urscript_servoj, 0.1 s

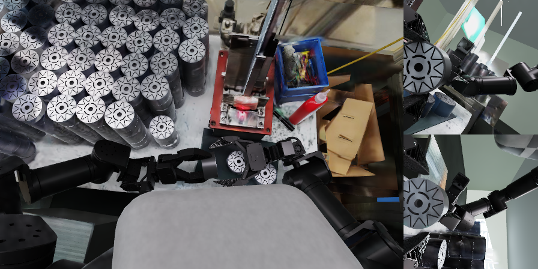R joints -19 -30 52 -71 -37 -34 80, 256 20 124, -35 94 5, 94 35 7, 92. L joints -19 52 -71 -88 -41 -41 37, 262 7 117, 26 -96 12, -47 -23 -85, 76. Camera 147 20 849, 26 5 -96, 18 -98 0
servoj([-0.3299, -0.5285, 0.9061, -1.2417, -0.6511, -0.6021, 1.3886]) # right
rq_move(1) # right
servoj([-0.3393, 0.9097, -1.2419, -1.5340, -0.7149, -0.7223, 0.6424]) # left
rq_move(44) # left

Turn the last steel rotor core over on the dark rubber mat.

servoj([-0.3319, -0.5409, 0.9000, -1.2139, -0.6631, -0.6087, 1.4188]) # right
rq_move(0) # right
servoj([-0.3458, 0.9085, -1.2359, -1.5433, -0.7111, -0.7291, 0.6522]) # left
rq_move(97) # left
